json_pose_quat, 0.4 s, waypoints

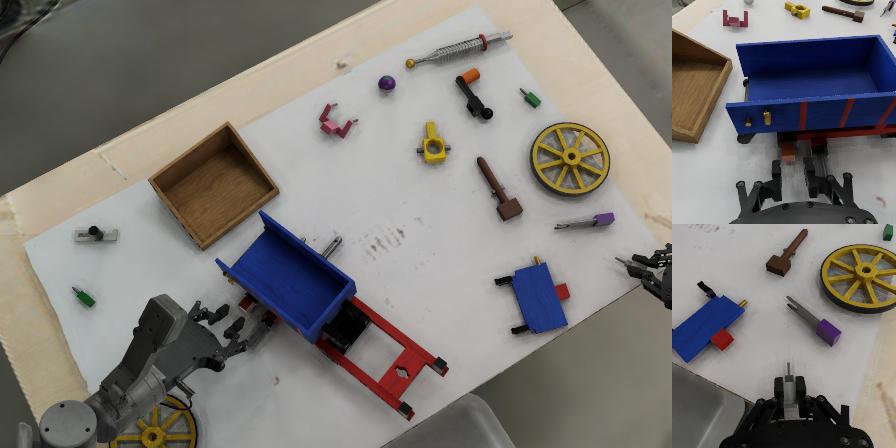R 203 -431 35, 69 40 -60, 47 -88 -5, 11. L 428 90 39, 24 -83 -50, -93 -34 12, 21. Camera 189 64 1038, 27 -16 -95, -51 -86 0
{"right": {"position": [0.203, -0.431, 0.035], "rotation": [0.131, -0.869, -0.205, -0.430], "gripper": 0.011}, "left": {"position": [0.428, 0.090, 0.039], "rotation": [0.328, 0.724, -0.473, 0.379], "gripper": 0.021}}

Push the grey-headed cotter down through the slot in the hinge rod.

{"right": {"position": [0.204, -0.433, 0.050], "rotation": [0.129, -0.868, -0.205, -0.434], "gripper": 0.000}, "left": {"rotation": [0.328, 0.724, -0.473, 0.380]}}
